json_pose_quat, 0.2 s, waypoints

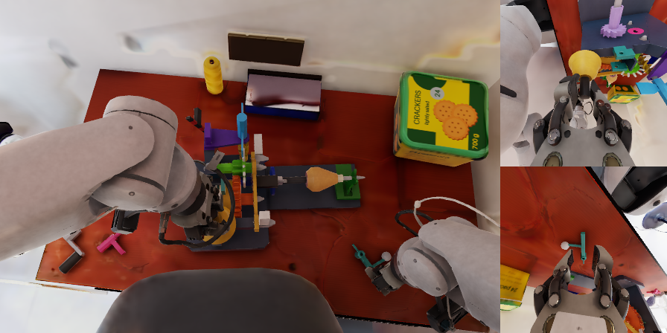R 244 -296 60, -1 1 -100, -58 82 2, 37. L 315 33 259, -3 -25 -97, 100 -8 -1, 18. Camera 167 -24 852, 37 0 -93, 0 -100 0
{"right": {"position": [0.244, -0.296, 0.060], "rotation": [0.002, 0.303, -0.953, -0.008], "gripper": 0.037}, "left": {"position": [0.315, 0.033, 0.259], "rotation": [0.081, 0.727, 0.675, -0.096], "gripper": 0.018}}

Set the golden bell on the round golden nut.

{"right": {"position": [0.243, -0.297, 0.060], "rotation": [0.002, 0.303, -0.953, -0.007], "gripper": 0.036}, "left": {"position": [0.314, 0.033, 0.257], "rotation": [0.071, 0.772, 0.623, -0.105], "gripper": 0.000}}
